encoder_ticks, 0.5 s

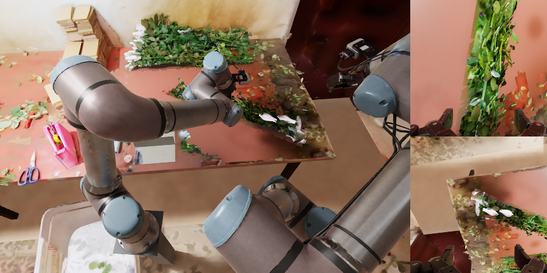R joints 45 -127 110 -93 -71 -40, 367 -360 434, 48 -1 -88, 1 100 0, 87. L joints 47 -73 108 -150 -90 63, 563 -41 160, 31 -29 -91, 90 -21 37, 88. Camera -180 42 960, 55 3 -83, 5 -100 0
2562,598,3300,985,1243,1593,87,2580,1216,3278,345,1028,2766,88

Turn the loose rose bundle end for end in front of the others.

2562,598,3300,985,1243,1593,88,2552,1273,3272,291,1019,2851,88
